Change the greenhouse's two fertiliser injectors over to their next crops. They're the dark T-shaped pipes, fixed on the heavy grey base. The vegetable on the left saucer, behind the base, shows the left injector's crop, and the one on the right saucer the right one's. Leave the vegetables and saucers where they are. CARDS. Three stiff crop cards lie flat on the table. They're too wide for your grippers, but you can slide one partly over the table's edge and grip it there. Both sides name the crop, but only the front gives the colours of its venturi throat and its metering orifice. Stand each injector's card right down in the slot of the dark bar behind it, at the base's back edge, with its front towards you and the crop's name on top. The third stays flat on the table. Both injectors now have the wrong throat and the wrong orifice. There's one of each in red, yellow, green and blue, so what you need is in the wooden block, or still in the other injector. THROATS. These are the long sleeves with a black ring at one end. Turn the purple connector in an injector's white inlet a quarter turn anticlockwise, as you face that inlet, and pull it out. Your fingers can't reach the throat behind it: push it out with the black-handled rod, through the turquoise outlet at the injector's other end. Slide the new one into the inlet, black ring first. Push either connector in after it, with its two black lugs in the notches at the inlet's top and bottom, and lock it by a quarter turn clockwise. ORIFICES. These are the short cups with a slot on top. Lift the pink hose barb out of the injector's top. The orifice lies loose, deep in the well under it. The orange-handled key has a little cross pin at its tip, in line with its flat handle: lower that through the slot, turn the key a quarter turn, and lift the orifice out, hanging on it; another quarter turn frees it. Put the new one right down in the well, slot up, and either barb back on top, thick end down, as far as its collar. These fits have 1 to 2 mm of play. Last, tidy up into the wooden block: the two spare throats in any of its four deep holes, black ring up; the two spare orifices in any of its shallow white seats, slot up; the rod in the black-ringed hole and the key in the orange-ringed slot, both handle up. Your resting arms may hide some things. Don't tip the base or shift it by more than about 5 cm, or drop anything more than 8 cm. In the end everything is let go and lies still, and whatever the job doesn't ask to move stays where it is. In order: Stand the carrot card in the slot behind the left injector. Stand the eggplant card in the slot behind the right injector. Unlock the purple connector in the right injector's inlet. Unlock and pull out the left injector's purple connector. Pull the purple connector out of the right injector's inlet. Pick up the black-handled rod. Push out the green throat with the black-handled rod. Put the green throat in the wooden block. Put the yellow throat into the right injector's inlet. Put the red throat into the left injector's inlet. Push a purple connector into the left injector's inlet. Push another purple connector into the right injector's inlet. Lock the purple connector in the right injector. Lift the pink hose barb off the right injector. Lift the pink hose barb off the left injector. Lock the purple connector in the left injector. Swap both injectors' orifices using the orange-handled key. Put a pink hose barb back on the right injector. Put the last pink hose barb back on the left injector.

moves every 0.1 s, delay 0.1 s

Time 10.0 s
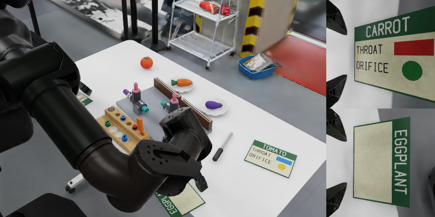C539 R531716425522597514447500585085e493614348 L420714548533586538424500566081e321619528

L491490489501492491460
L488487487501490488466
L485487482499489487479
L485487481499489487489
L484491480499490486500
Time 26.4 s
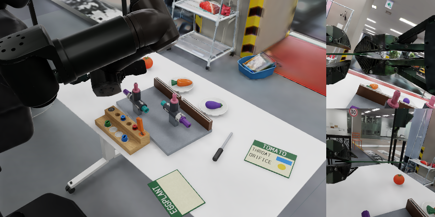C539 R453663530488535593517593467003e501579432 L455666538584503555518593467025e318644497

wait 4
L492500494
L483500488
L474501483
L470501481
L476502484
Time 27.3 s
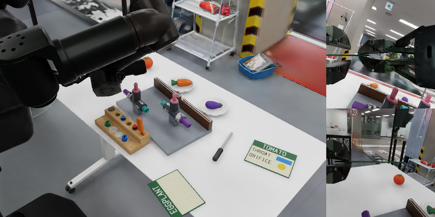C539 R453663530488535593517593467003e501579432 L448665533584502555519592467025e313641495

R500498500499502504498 L480503487
R500495500498503508498 L481501489
R500491500497504513498 L488502493
R500489499496505516498 L496501497
R502488500495507517498
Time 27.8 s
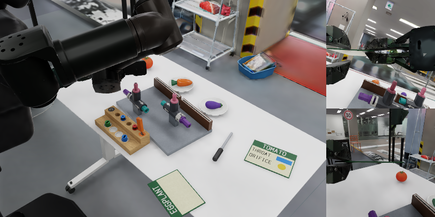C539 R453661530487537592503593463003e504579427 L440665527584503555519592467025e306634494

R503489500495507517498
R504490500495507517498
R508493500494508517498
R510494501495509517498
R510495501495509516498
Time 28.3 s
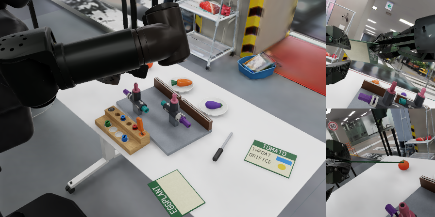C539 R455657530487543589466583455003e509581417 L440665527584503555518593467025e306634494

R510497501494509516498
R510496502495509517498
R511497501495509517498
R511498500494509516498
R511498501494509516498
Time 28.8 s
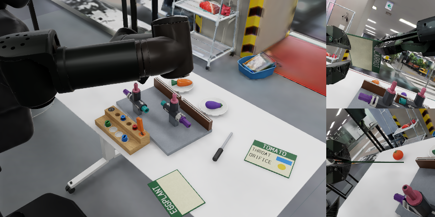C539 R460656530487549586439565454003e511585411 L440665527584503555518593467025e306634494

R511498501495509516498e503511489
R512498501495509516498e502511489
R511499500494509517498
R511498501494509517498
R511498501495509516498
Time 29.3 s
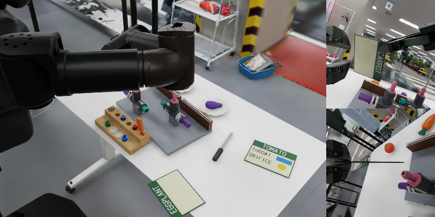C539 R465655530485554583416538461003e512588406 L440665527584503555518593467025e306634494

R511499501495510516498
R511500501494509516498
R511499501494509516498
R513498501495509516498
R512499501495509516498
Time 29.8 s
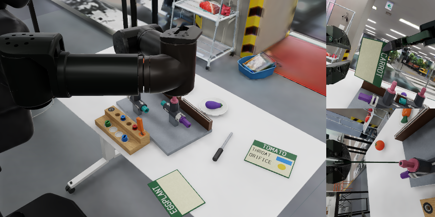C539 R471655531483558579404508473003e512590404 L440665527584503555518593467025e306634494

R513499501494510516498
R507499501496505510498
R507499501497505507498
R506501500496507509498
R507500500496507509498
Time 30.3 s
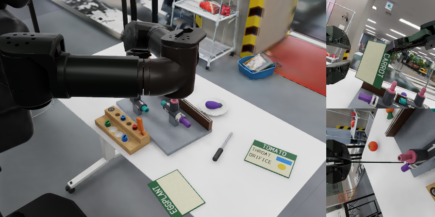C539 R477655531480561577402483489003e512591403 L440665527584503555518593467025e306634494

R504500500498504505498
R504499500498504504498
R505500500496506507498
R507499501496507508498
R504499501497505506498
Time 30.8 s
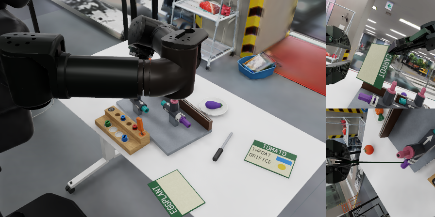C539 R480655531481563575404471500003e512591403 L440665527584503555518593467025e306634494

R500500500499502503498
hold
hold
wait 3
R504500501497505505498
R509501501493511511498
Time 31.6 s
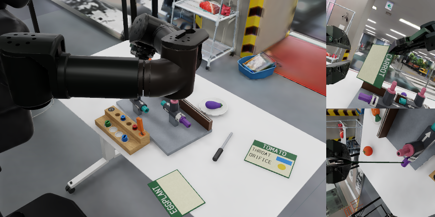C539 R481655531481564575405468504003e512592403 L440665527584503555518593467025e306634494

R511501501493512513498
R511501501493512513498
R512502501493512513498
R511501502493512513498
R510502501493512513498
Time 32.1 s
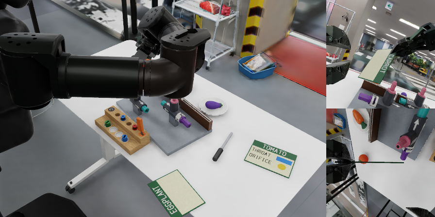C539 R487656531482569570419449530003e512592405 L440665527584503555518593467025e306634494

R510502501493512513498
R511502501493513512498
R511502501494513512498
R509502501494512513498
R510503501493513513498
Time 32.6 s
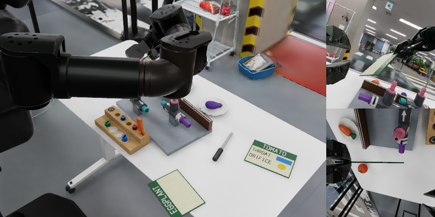C539 R492657531481574565443438553003e511594406 L440665527584503555518593467025e306634494

R510502501493513512498
R510503501493512512498
R510504501493513513498e498511504
R510504502493513513498e498512504
R508505501494513513498
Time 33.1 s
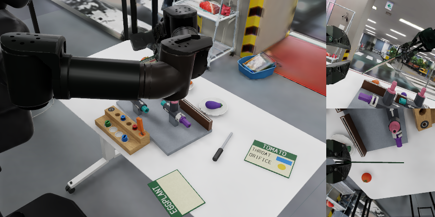C539 R498658531479578559473437573003e511597408 L440665527584503555518593467025e306634494

R509504502494513512498
R509504501493513512498
R509504501493513512498
R509505501493513511498
R509506501492513511498
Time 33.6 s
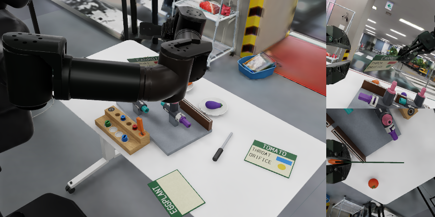C539 R504661531476580555506445583003e510600410 L440665527584503555518593467025e306634494

R508506502492513511498
R508507502493514511498
R507507502493514511498
R507508501492514510498
R507507502492514509498
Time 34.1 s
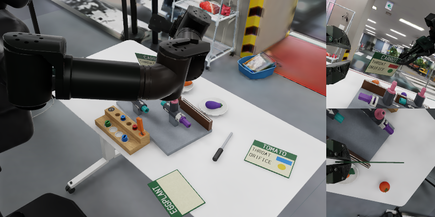C539 R509665531473583550538462584003e508601415 L440665527584503555518593467025e306634494

R506507502492514509498
R507507502492514509498
R507506502492514509498e493506515
R507506502492514509498e492505516
R506507503493515509498
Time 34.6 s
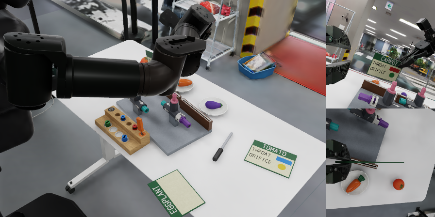C539 R514669530472585544564483575003e505602421 L440665527584503555518593467025e306634494

R506508503493514508498
R505507503493511506498
R503504503496507504498
R500503503499504502498
R501505501
